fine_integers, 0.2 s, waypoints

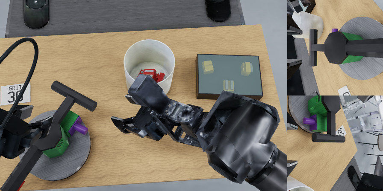R 394 11 164, 43 66 -61, 83 -56 -2, 55. L 365 190 229, 54 -37 -75, 56 83 0, 46. Camera 121 -14 895, 39 -3 -92, -7 -100 0
39355,1109,16448,-22006,-11628,-10713,5488,36510,19020,22870,7162,23380,-2729,4597

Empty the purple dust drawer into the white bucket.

41796,-541,17535,-22528,-11844,-10393,5731,36888,18653,23432,7156,23199,-2803,4582
